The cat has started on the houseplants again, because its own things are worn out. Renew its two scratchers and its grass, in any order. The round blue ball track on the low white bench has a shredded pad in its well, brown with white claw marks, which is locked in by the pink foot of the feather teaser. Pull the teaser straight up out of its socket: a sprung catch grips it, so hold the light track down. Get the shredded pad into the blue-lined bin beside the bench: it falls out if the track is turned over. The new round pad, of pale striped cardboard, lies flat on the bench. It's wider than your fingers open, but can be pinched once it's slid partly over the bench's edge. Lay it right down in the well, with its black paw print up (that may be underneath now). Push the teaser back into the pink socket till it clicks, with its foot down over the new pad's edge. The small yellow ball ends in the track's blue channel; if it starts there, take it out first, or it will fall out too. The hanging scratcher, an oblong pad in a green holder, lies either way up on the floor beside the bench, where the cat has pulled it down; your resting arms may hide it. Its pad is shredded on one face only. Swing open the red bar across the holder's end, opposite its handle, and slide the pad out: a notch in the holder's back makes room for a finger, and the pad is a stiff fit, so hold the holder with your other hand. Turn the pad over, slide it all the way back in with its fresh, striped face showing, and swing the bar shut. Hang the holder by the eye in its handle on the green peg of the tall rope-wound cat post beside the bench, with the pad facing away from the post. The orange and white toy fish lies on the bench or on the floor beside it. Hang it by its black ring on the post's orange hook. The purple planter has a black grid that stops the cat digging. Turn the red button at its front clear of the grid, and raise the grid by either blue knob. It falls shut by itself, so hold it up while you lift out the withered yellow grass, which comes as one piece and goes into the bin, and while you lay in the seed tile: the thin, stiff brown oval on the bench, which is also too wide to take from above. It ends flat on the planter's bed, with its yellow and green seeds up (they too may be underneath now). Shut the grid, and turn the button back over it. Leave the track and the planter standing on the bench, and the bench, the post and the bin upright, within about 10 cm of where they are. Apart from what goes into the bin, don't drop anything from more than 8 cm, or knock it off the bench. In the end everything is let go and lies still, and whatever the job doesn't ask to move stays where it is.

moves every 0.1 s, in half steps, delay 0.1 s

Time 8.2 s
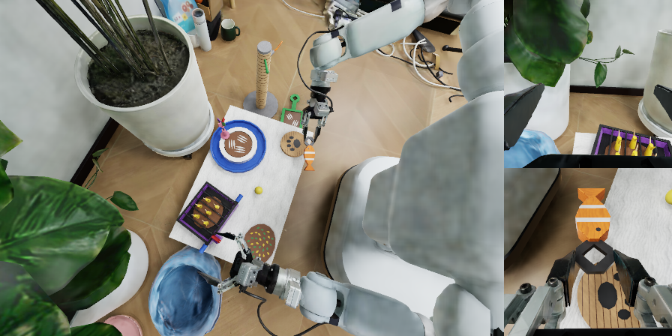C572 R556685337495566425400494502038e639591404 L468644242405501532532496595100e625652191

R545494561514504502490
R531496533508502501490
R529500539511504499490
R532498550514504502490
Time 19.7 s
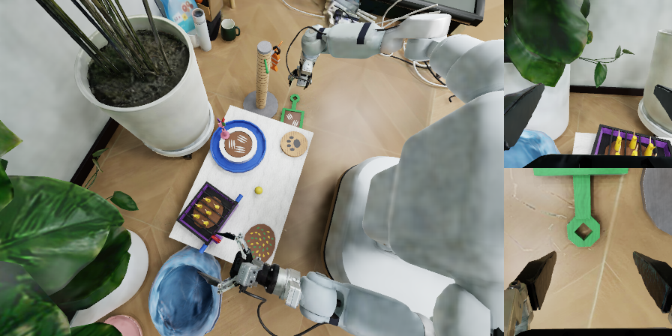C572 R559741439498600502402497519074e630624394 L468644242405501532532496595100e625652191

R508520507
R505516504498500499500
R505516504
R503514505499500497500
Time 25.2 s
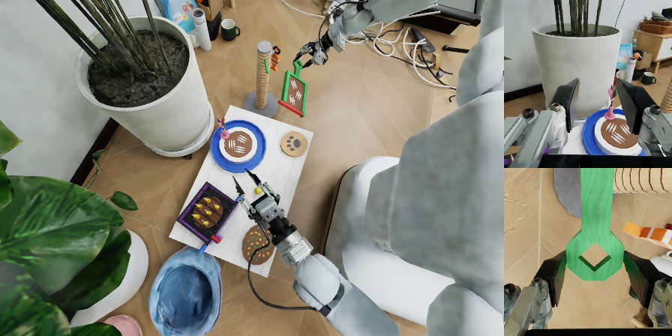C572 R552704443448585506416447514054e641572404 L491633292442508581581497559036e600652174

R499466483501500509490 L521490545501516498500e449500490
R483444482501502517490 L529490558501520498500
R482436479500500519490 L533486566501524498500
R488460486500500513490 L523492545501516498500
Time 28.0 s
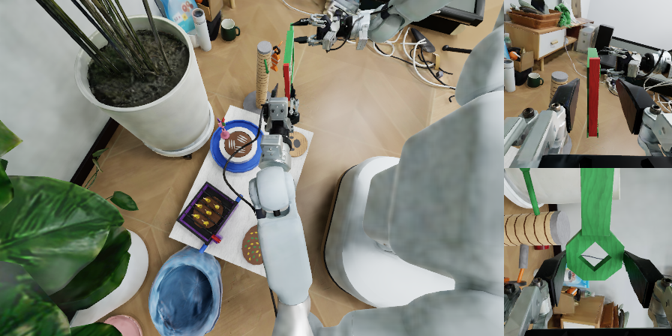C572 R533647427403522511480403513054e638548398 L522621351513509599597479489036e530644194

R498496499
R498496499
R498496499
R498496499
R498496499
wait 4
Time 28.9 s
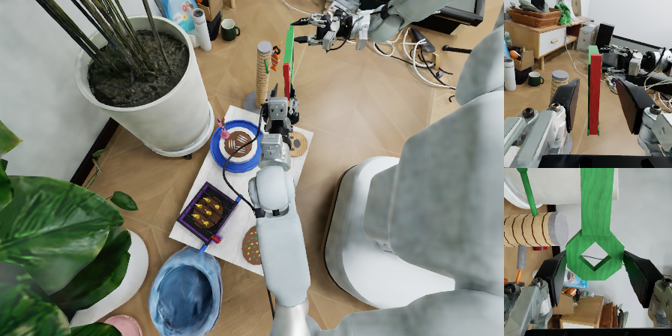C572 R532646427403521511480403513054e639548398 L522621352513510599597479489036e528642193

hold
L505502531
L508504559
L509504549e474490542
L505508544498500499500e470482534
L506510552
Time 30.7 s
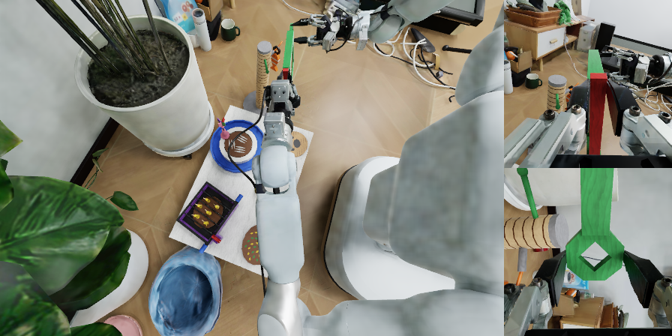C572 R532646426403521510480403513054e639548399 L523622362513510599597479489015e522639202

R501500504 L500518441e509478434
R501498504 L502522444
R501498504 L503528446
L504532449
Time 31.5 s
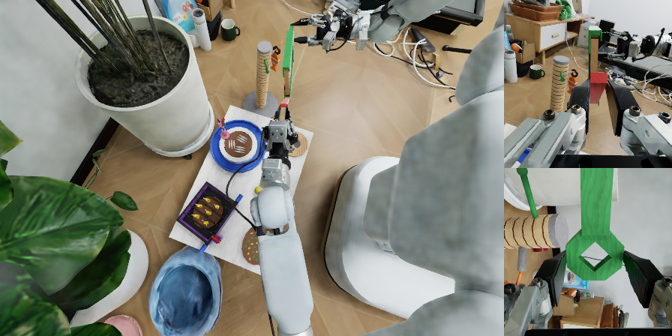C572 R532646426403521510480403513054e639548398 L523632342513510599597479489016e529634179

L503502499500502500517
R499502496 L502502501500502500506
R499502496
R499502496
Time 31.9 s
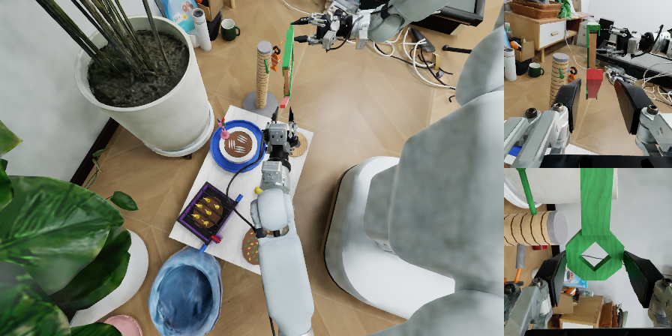C572 R532646427403521511480403513054e639548398 L523632341514510599597479489033e529633179

R499502496
R499502496
L499476516
L498454531
L494436538
L495436536
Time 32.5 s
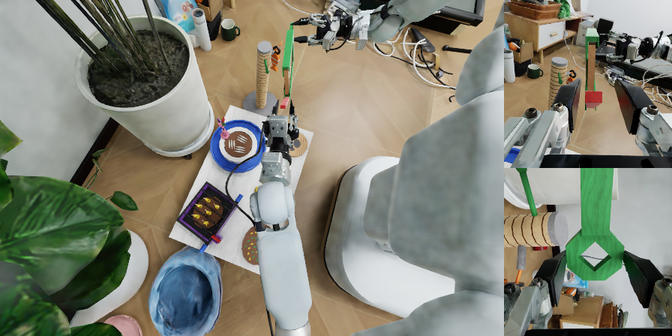C572 R532646427403521511481403513054e639548398 L523627345514511598597478489033e527634183

L513464517
L530494497
L529530476
L516552463
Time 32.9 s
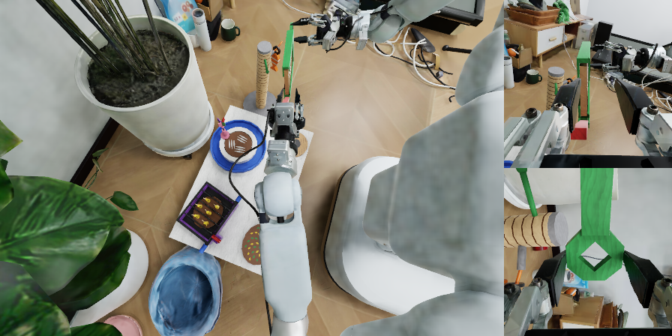C572 R532646427403521511480403513054e639548399 L526622347514510599597479489033e525634186

L508548469
L511548472
L512558468
L511558472
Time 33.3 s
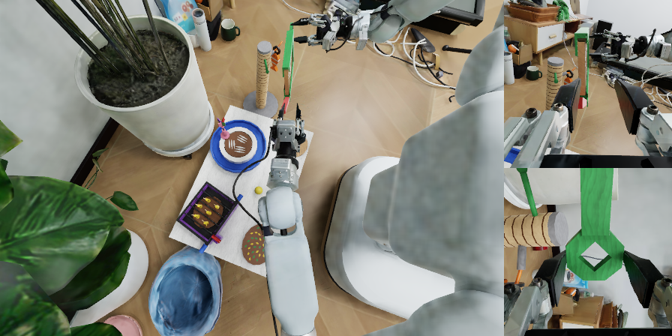C572 R532646427403521511480403513054e639548399 L528631341514510599597480489033e530634178

L509560478
L511566478
L511566480
L511566485
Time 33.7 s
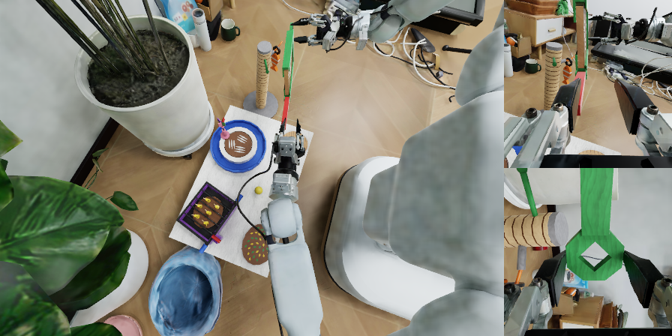C572 R532646427403521511480403513054e639548399 L530643336514510599597480488033e535634173

L513570487
L510564489
L511564491e526520498
L513568494e528526503
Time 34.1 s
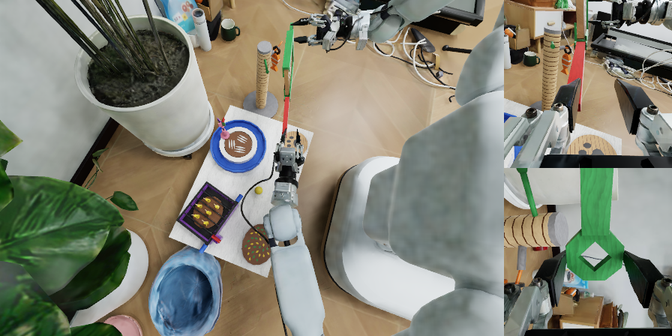C572 R532646427403521511480403513054e639548399 L532654334514510599597479488033e538636172

L509556497
L493498523
L481450551
L473414565
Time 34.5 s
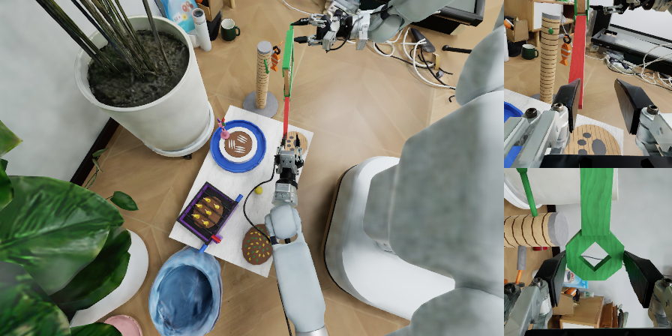C572 R532646427403521511480403513054e639548399 L533661337514512598597478489033e540640175

L470404566
L469400568
L469400568e465514575
L479440539e483510545
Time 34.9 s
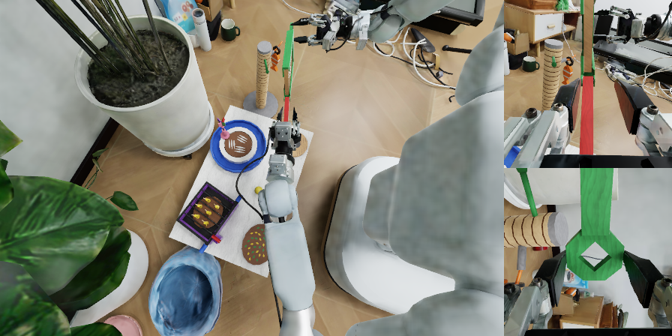C572 R532646427403521511480403513054e639548399 L528643351514511598597478488033e532642187

L488476511
L494502498
hold
hold
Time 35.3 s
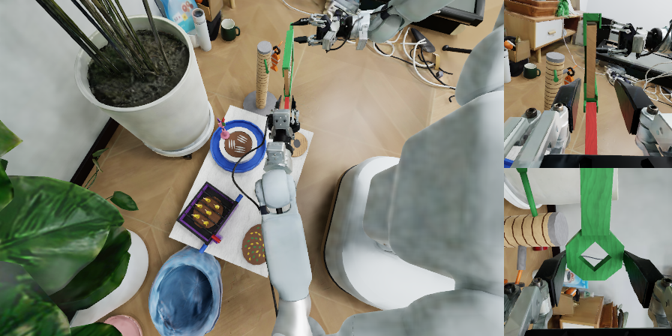C572 R532646427403521511480403513054e639548399 L526638354514510598597479488033e530643192

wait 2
L499504529
L502508558
L507512568
L504514564
L505512556
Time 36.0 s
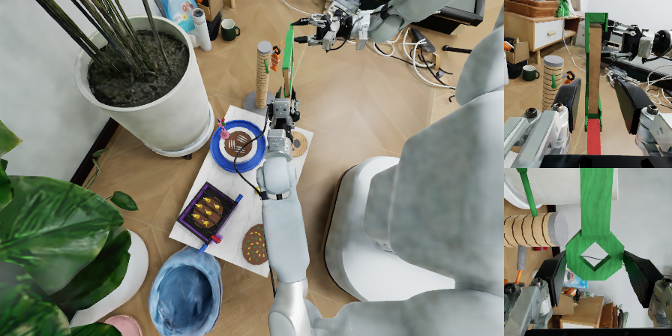C572 R532646427403521511480403513054e639548399 L527639364514510599597479489033e529646202

L505508548
L504506533
L501504521
L501504511500500500466
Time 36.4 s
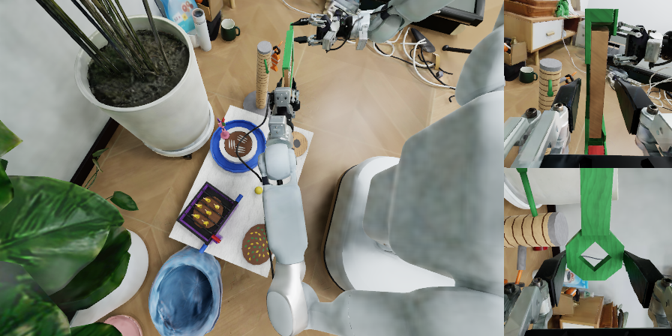C572 R532646427403521511480403513054e639548399 L528640372514510599597478488033e528647210

L501502504500500500466
L502502501500500500477
L502502501500500500489
L502502501500500500489
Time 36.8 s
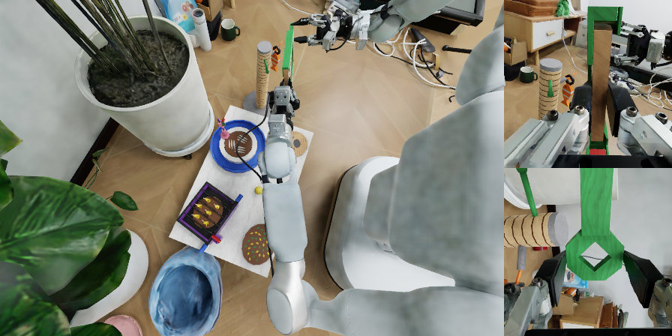C572 R532646427403521511480403513054e639548399 L527640374514510599597478489012e528647210

L502502501500500500489
L500500487
L497498472
L495496463
R501498504 L495496463
R501498504 L493494449
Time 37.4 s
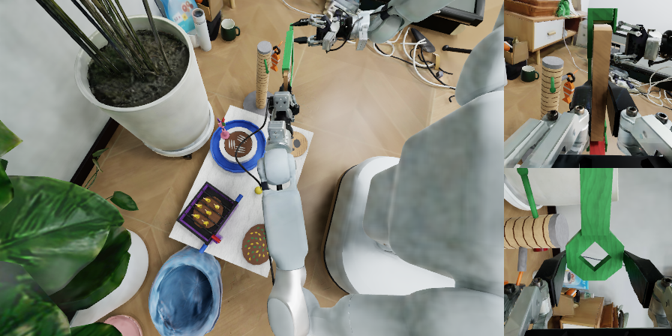C572 R532646426403521510480403513054e639548399 L527640368513510599597478489012e529647205

L492492434
L493492443
L493490443
L492490434
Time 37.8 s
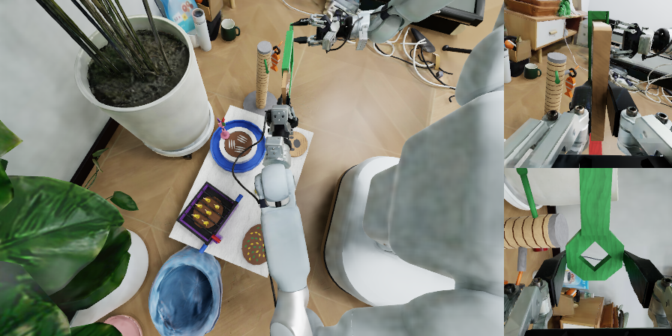C572 R532646426403521510480403513054e639548399 L525639357513510599597478489012e530644195

L493492443e521490448
L495490444e522490451
L494490441
L493490445
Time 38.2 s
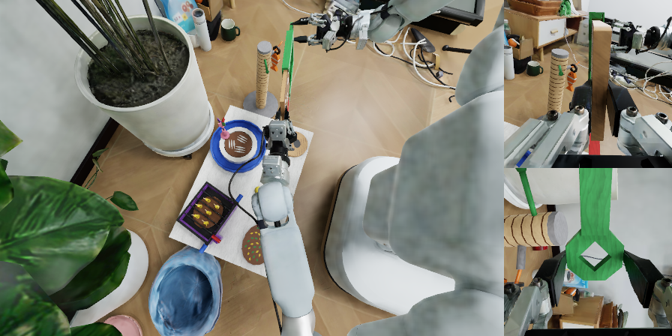C572 R532646427403521511480403513054e639548398 L523638344514510599597478489012e534641184

L497492470
L497492476
L498492474
L496492473
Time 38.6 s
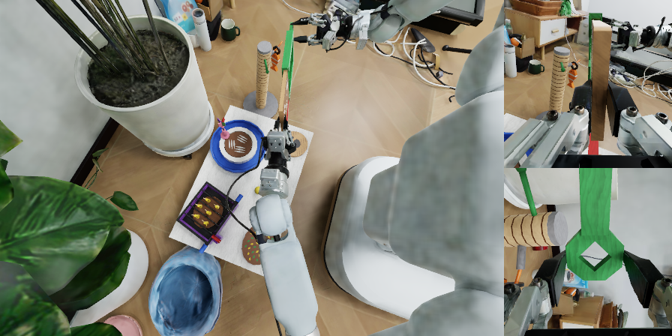C572 R532646427403521511481403513054e639548398 L522637337513511599597478489012e536638177

L499492479
L498494480
L499494483
L499494485
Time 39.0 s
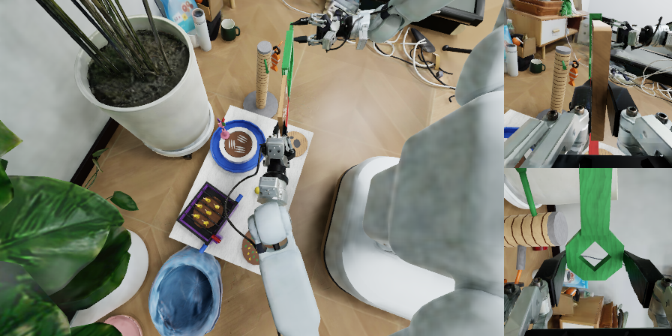C572 R532646427403521511481403513054e639548398 L522637333513511599597478489012e537635172

L500494487
L501494485
L501494490
L499496496509506545490
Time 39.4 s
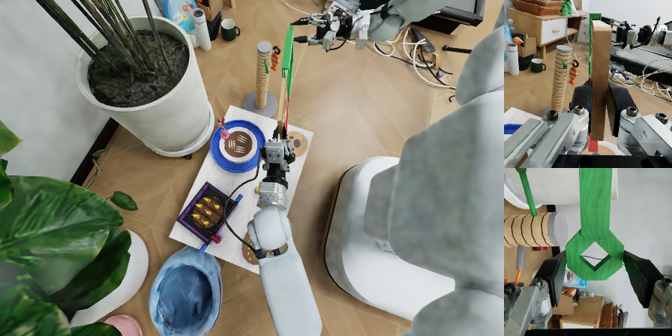C572 R532646427403521511481403513054e639548398 L521637330513511599597478489012e538634170

L500496500513510588490
L502500501511512600490e496494499
L506498500513512601490e498500499
L504494501516512600490
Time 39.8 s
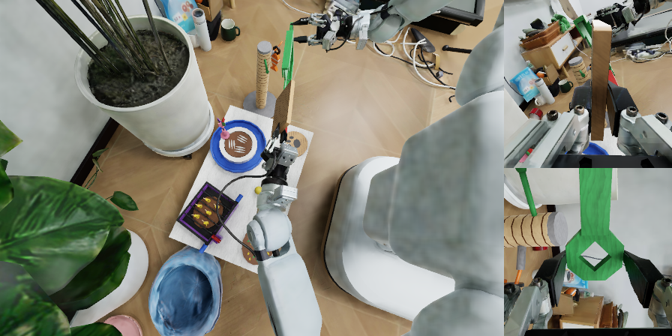C572 R532646427403521511481403513054e639548398 L520637330513511599590541483012e537632169

L504498499515512597490
L500498500512512599490
L500500500512510599490
L500496500514510599490e510512503
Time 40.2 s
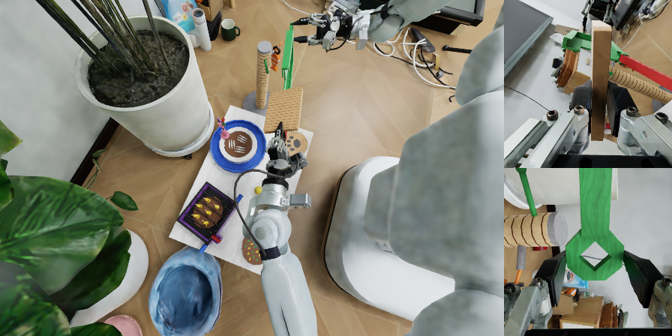C572 R532646427403521511481403513054e639548398 L520636330514511598534593485012e536631169

L503496499514512599490e511514504
L500492500516512598490
L499494502514512599490
L500498500514510599490
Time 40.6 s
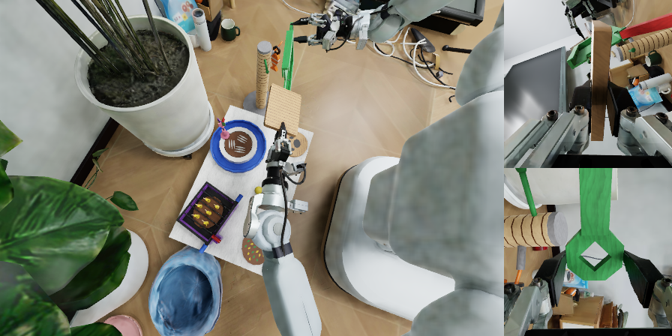C572 R532646427403521511481403513054e639548398 L520636330514512598458591495012e537632169

L500494500516512600490
L502498501512512599490
L499498502514510599490
L502498501509506556490
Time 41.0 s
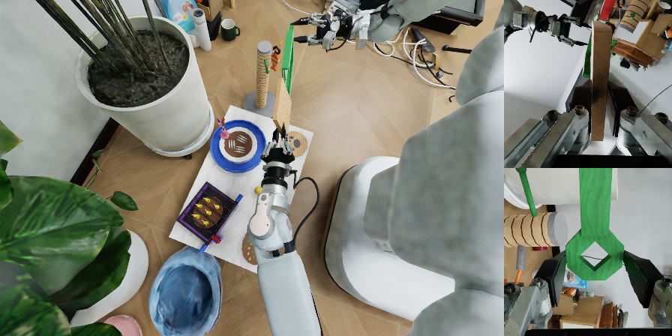C572 R532646427403521511481403513054e639548398 L519634330513511599407535508012e536630169

L503500499501502511490
hold
hold
hold
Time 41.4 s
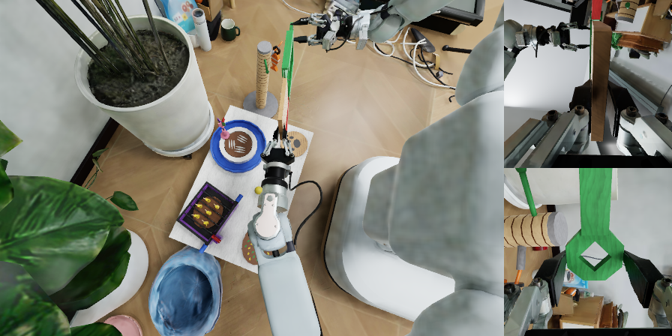C572 R532646427403521511481403513054e639548398 L520634330513512598403521510012e535630168

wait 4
L503504505511498499490
L506510508520496498490
L511524510520496496490
L511524510522496497490
L509518518511498497490
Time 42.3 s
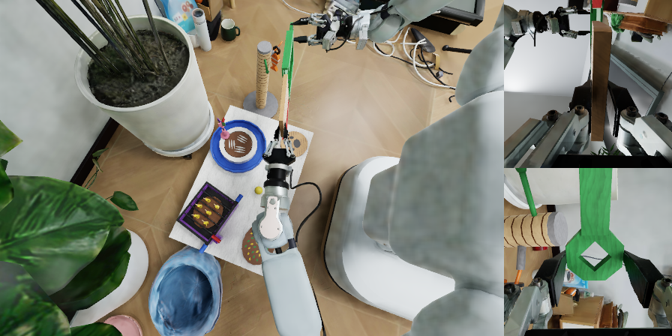C572 R532646427403521511481403513054e639548398 L521635332510497599403520511012e538634170

L506516525
L504504527
L504504527
L497504516
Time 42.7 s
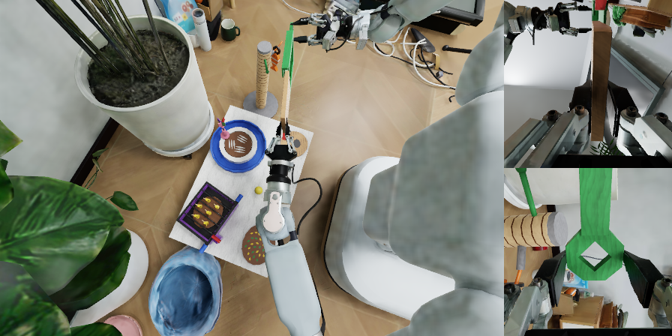C572 R532646427403521511481403513054e639548398 L522637336510494599403521511012e539638173

L491504508
L489506503
L491502503
L496506501
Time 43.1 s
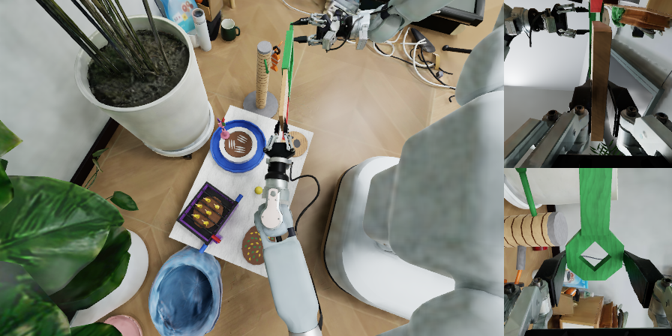C572 R532646427403521511481403513054e639548398 L521638338510495599403520511012e538639175

L500510500
L500516500
L502518501
L501504504489502501490
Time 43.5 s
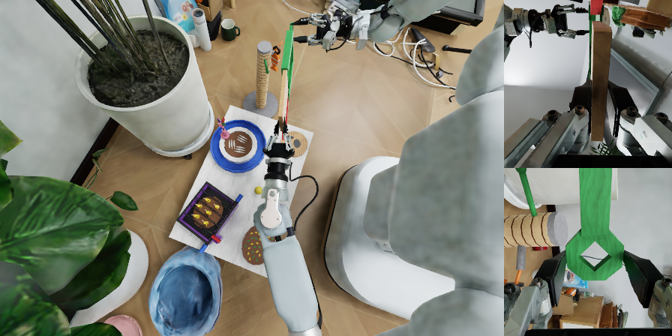C572 R532646427403521511481403513054e639548398 L521639338510494599403520511012e538639176

L498490508482504503490
L496476507482504505490
L498476508482504503490
L498484506491502503490
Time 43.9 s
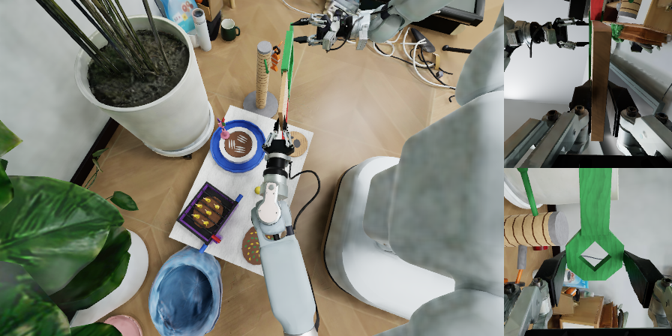C572 R532646427403521511480403513054e639548398 L521638340512507599403521511012e534636176

L499492502
hold
hold
L503502524
L506504546
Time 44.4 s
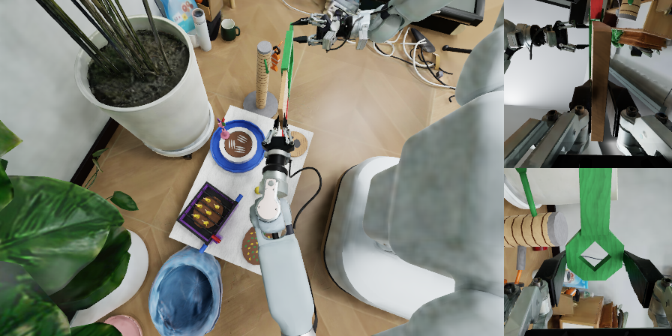C572 R532646427403521511481403513054e639548398 L521636341513509599403520511012e532635178

L509506557501500498490
L509506557
L509506557
L509506557
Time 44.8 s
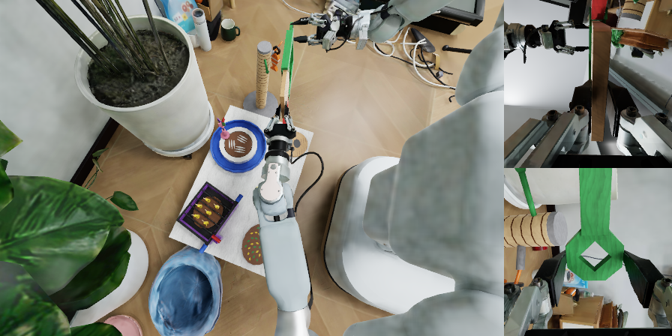C572 R532646427403521511481403513054e639548398 L522637352513509599403521510012e529640188

L509508557
L508508559
L505506554
L505506544
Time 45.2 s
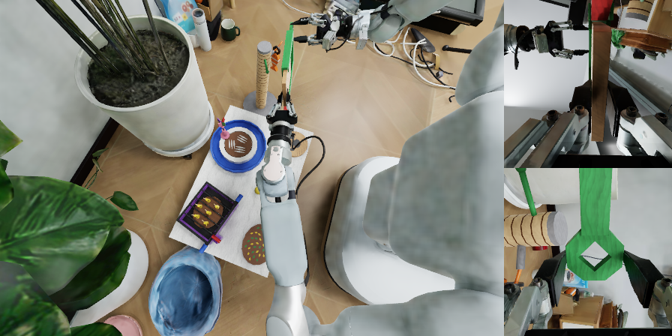C572 R532646427403521511481403513054e639548398 L524638363513509599403521511012e527643199

L503504535
L501504521
L503504518
L502502520
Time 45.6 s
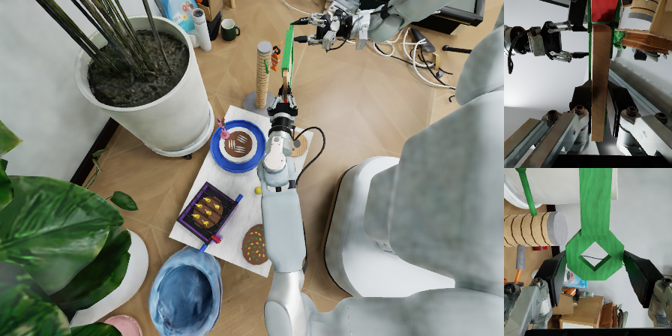C572 R532646427403521511481403513054e639548398 L525639369513509599403521511012e526645205

L502502520
L501502517
L501502517
L501502517
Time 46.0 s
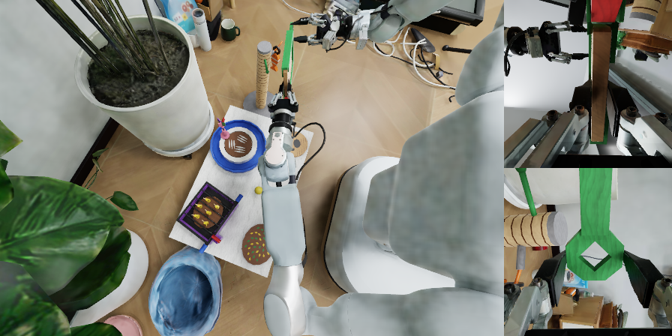C572 R532646427403521511481403513054e639548398 L525639373513509599403521511012e526645208

L501502515
L501502511
L500502506
R499502496 L501502504
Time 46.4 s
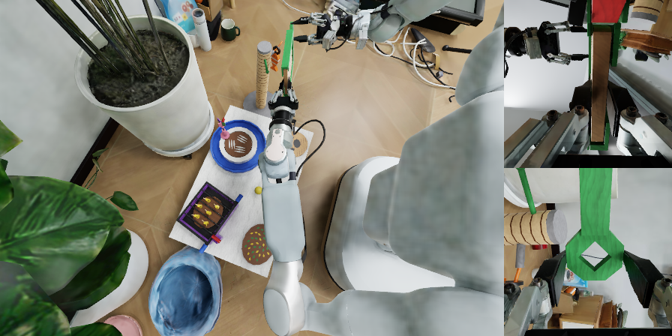C572 R532646427403521511481403513054e639548398 L525640375513509599403521511012e526645210

R500502494
R500500494
R500500494
R500500494
R498500493
R498500493
R498500493
R498500493
R498500493
R498500493
R498500493
R498500493 L499500502498500499523
R498500493 L499500502498500499523
L499498502500500500519
R499498508 L500500500500500500507
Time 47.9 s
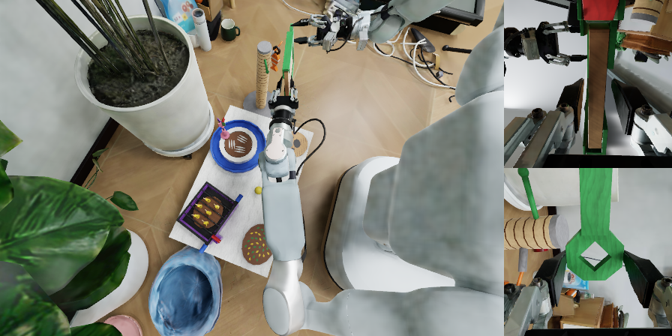C572 R532646426403521510480403513054e639548398 L525640375513510599403521511030e526645211

R499498508
R501500504
R501500504
R501500504
R501500504 L495498469
R501500504 L492494441
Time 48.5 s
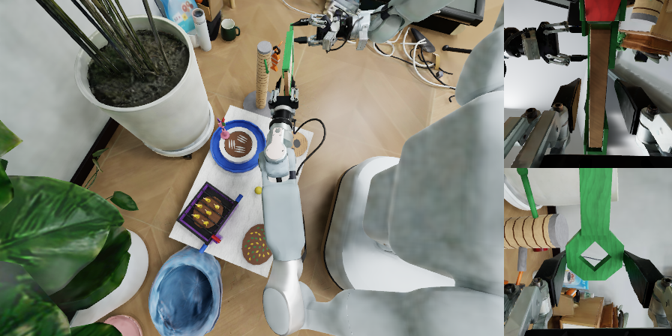C572 R532646426403521510480403513054e639548398 L525640374513510599403521511033e526645210

R501500504 L490492427
L498490453
L502508456
L503524444
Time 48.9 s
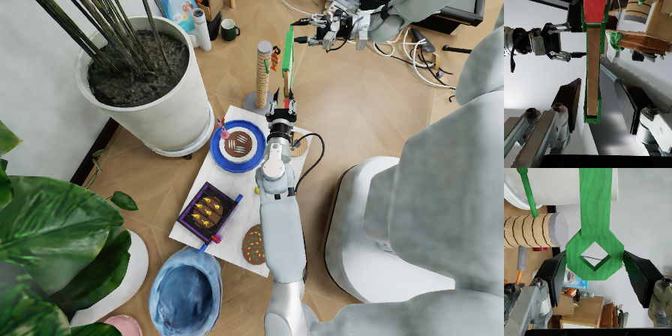C572 R532646426403521510480403513054e639548398 L524639363513510599403521510033e527643198

L500538435
L502522461
L507532471
L511548466
